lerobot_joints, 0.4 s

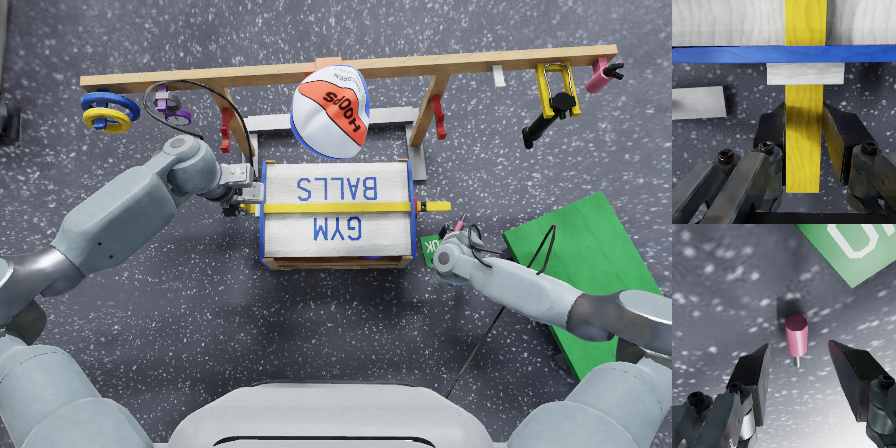R joints -26 44 -61 83 -67 -15 -50, 422 -324 37, 43 -25 -87, 51 86 0, 40. L joints 14 -42 44 -84 2 32 61, 447 209 169, 0 -16 -99, -100 -2 0, 22. Camera 155 -8 1213, 24 1 -97, 0 -100 -1
{"right_j1.pos": -26.0, "right_j2.pos": 43.6, "right_j3.pos": -61.2, "right_j4.pos": 82.9, "right_j5.pos": -67.3, "right_j6.pos": -14.6, "right_j7.pos": -50.2, "right_grip.pos": 40, "left_j1.pos": 14.3, "left_j2.pos": -41.9, "left_j3.pos": 44.2, "left_j4.pos": -84.4, "left_j5.pos": 2.1, "left_j6.pos": 31.8, "left_j7.pos": 61.3, "left_grip.pos": 22}

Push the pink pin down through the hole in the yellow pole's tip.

{"right_j1.pos": -26.5, "right_j2.pos": 45.9, "right_j3.pos": -61.4, "right_j4.pos": 78.1, "right_j5.pos": -67.5, "right_j6.pos": -13.7, "right_j7.pos": -47.9, "right_grip.pos": 39, "left_j1.pos": 14.3, "left_j2.pos": -41.9, "left_j3.pos": 44.2, "left_j4.pos": -84.4, "left_j5.pos": 2.1, "left_j6.pos": 31.8, "left_j7.pos": 61.3, "left_grip.pos": 8}
